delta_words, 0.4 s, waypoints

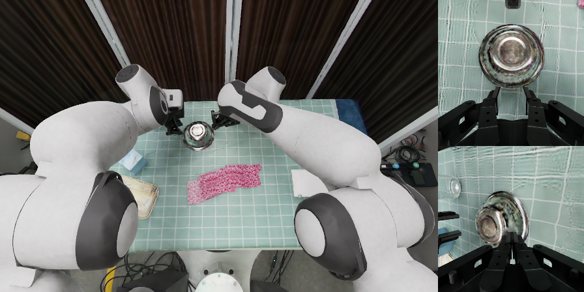R -18 818 439, -54 84 -4, 84 54 7, 1. L -162 814 430, 25 97 2, 8 0 -100, 30. Camera 896, -1 92 40, 100 1 0

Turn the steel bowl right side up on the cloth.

R down 9 tipaway 0 close 1 L right 1 down 9 close 1
